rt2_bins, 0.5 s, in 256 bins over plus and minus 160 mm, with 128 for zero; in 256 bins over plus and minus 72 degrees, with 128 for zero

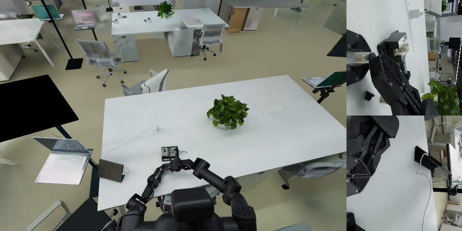R 471 127 50, 9 89 -45, 99 -10 0, 3. L 467 137 15, 88 -43 -21, -44 -90 0, 21. Camera -50 78 1301, 65 -3 -76, -3 -100 2

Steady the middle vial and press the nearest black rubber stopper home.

0 128 128 128 128 128 128 249 128 128 128 128 128 128 176
